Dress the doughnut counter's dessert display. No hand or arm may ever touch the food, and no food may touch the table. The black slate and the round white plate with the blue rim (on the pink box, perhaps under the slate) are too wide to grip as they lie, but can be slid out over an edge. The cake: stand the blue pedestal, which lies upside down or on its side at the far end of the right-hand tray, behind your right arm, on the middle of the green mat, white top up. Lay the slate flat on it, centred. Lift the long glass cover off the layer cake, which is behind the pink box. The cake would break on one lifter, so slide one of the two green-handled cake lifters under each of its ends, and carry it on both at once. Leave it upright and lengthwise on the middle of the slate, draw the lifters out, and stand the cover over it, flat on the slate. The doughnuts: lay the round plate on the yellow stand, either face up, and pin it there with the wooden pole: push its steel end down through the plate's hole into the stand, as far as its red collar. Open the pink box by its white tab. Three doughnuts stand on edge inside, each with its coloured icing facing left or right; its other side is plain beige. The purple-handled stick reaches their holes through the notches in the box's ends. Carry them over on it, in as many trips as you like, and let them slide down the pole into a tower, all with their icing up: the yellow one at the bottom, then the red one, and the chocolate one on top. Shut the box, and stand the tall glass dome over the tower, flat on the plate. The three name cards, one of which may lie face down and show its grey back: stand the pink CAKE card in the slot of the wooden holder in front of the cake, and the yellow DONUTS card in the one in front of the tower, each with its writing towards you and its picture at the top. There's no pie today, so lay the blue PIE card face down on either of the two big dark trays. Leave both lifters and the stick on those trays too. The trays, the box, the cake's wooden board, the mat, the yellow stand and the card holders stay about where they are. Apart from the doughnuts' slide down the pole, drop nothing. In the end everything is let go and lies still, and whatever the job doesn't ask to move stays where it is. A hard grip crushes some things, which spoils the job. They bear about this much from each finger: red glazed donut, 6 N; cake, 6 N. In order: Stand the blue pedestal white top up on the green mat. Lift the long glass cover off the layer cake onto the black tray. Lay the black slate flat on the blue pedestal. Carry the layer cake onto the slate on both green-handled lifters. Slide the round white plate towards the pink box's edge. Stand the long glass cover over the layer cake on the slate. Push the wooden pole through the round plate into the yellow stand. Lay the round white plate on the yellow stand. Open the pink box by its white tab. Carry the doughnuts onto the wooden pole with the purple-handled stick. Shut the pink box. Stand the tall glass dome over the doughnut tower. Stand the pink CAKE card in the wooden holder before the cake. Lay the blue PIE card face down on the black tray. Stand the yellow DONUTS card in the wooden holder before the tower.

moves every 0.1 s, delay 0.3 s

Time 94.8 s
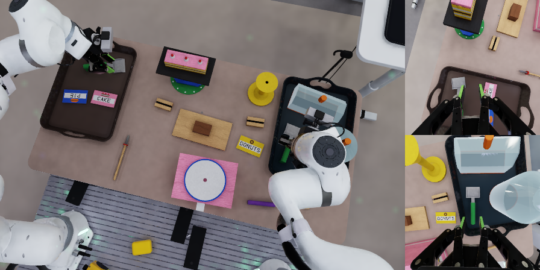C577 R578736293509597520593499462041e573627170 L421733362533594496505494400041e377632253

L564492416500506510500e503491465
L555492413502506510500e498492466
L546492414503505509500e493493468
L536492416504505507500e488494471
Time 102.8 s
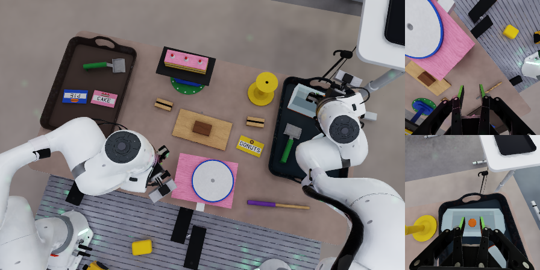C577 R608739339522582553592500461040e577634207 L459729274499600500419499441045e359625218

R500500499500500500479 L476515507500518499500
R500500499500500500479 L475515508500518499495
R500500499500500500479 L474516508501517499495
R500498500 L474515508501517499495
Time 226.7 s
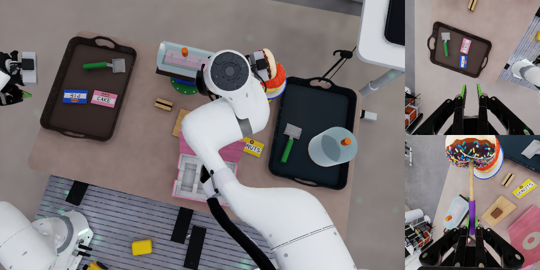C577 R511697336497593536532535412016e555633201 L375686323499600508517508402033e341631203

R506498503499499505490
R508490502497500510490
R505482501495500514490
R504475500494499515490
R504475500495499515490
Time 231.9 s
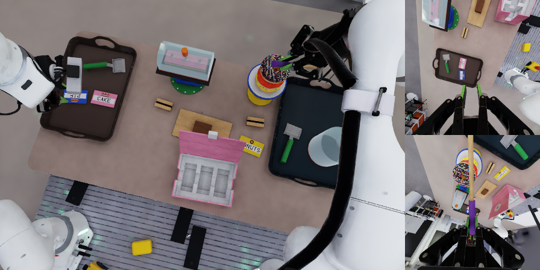C577 R552668334445584504518517403016e567640218 L410674315500600509508509401033e348628208

R522527492501498489490 L532500494500502500500
R521527493502498490490 L532500493
R522527492502498490490 L532500493500502500500
R522526492501498489490 L532499493
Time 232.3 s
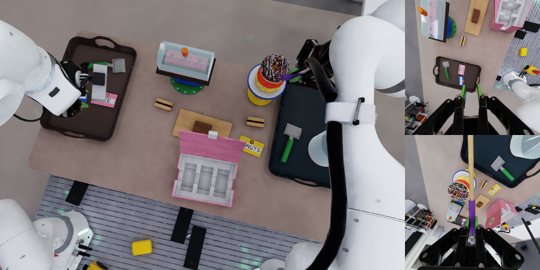C577 R562679330461592504524515404016e566636212 L424674312500600509505509401033e352627211

R521526492501498489490 L532500494500502500500
R521526493501498490490 L532500493500503500500
R522527492501498490490 L532500493
R520527493501498491490 L532499493500502500500
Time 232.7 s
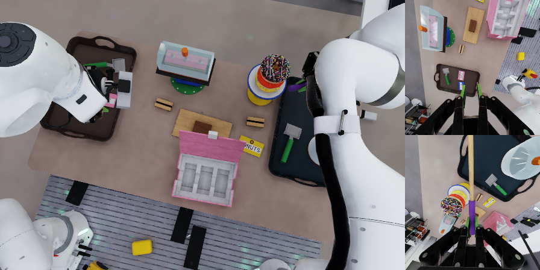C577 R571690328475597505528512405016e567634207 L437674309501600509501509400033e357626214

R517528495501498492490 L533500494
R515530498501498494490 L533500494500502501500
R514530500501498496490 L533500493500503501500
R512532502501499497490 L532501493
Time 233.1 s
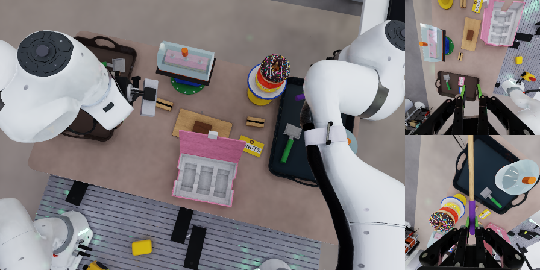C577 R580701326489599506532509406016e569632204 L451674305501600509498509400033e363625218

R512533504 L531502493500502500500
R511533504501499498490 L531504493
R511532504501499498490 L532505493500502500500
R510532503 L532507494500502500500
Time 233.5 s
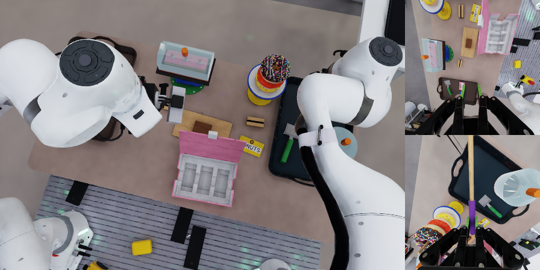C577 R585714326494600506534508406016e568632204 L465674302501600510494510401033e370625222

R510532504500499498490 L532507494500502500500
R510533505e500506513 L532508493500502500500
R509532505501499498490e501506513 L532507493500502500500
R509532503 L531508494500502500500
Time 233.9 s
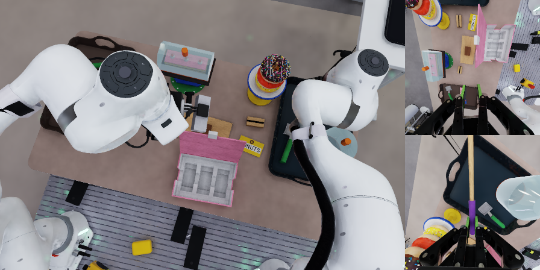C577 R590727327497600507534507406016e566634209 L478677299501599510491510401033e378625226

R505532501 L531508494500502500500
R501533501 L531508494500502500500
R502529501 L528506495500502500500
R500519501 L519504497
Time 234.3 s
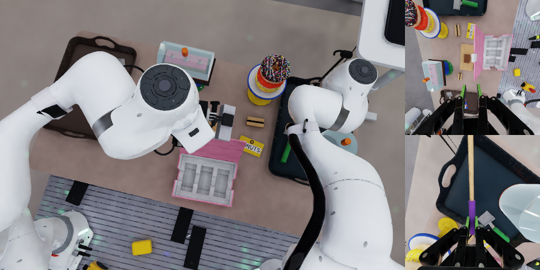C577 R594739329499600507535507407016e565637214 L489680297502599510488510401033e385626229

R499514501 L514503497
R499513500 L511503497500501500500
R501515499 L512503497
R500512500 L510503499
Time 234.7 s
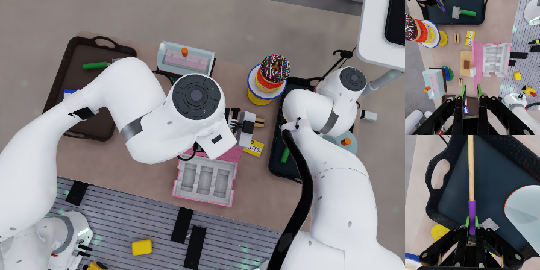C577 R594751329499600507535507407016e563640219 L501682294502599510485511402033e394629232

R499506500 L506501501
R499504500 L504501500
R500506499 L503501499
R500508500 L505502499500501500500
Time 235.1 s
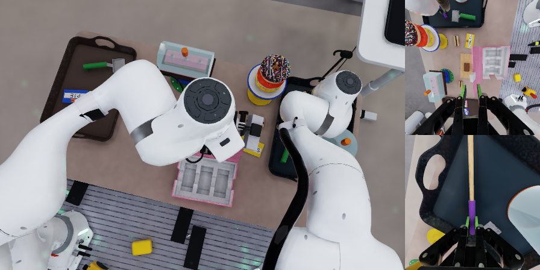C577 R594757329499600507535507407016e562642221 L505683293502599510484511402033e396630232

R500508500 L505503499
R500506500 L503502501
R500504500
R500502500
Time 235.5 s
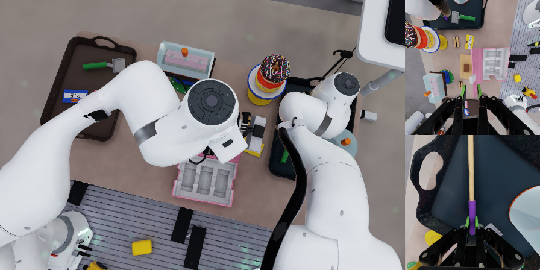C577 R594759329499600507535507407016e562642222 L507684293502599510484511402033e397630233

hold
hold
hold
hold
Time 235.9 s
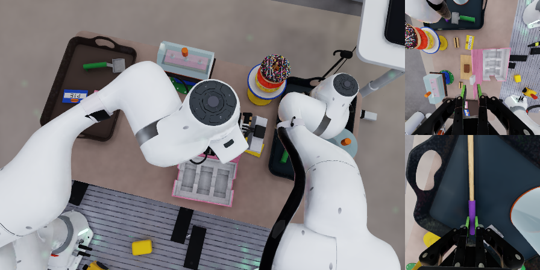C577 R594760329499600507535507407016e562643223 L507684293503599510484511402033e398631233

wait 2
R499500499500500500522 L500505500
R499500499500500500522 L500511501
R499500499500500500522 L501520502
R500500500500500499514 L501523502500500501500
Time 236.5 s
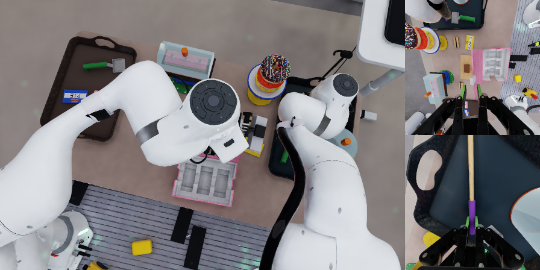C577 R594760329499600507535507407016e562643223 L507684293502599510483511402033e398631233

R501493499500500499505 L500522502
R501487499 L500519502
R501474496 L499513502
R502467493499500498500 L499509501
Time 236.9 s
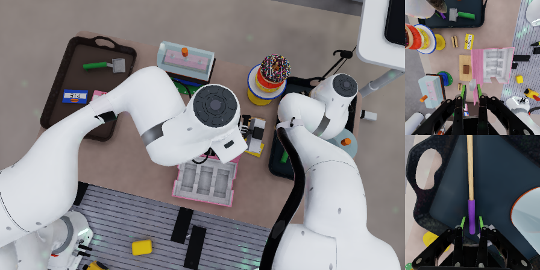C577 R594760329499600508536507407038e562642222 L508692293501600510483510402033e398631233

R502473494 L499504500
R502475494500501497500 L498501497
R504473493500501497500 L498499494501500499500
R503464490501500496500 L498498492502500499500
